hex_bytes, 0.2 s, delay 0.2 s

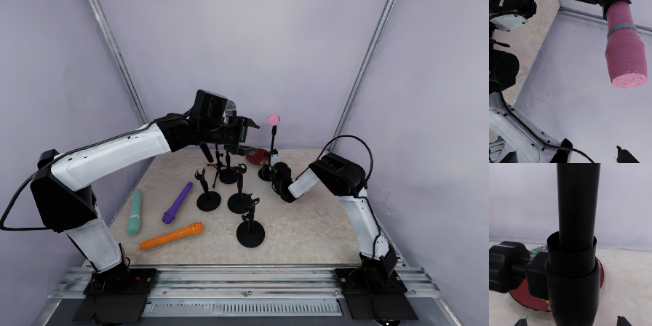R 131 572 676, -14 10 99, 99 -1 14, 57. L 30 292 470, 76 40 51, 19 -89 42, 62. Camera 662, 0 65 76, 100 0 0

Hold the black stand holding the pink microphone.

8008008008008008006557F77FB81A7FC7FB7F7551
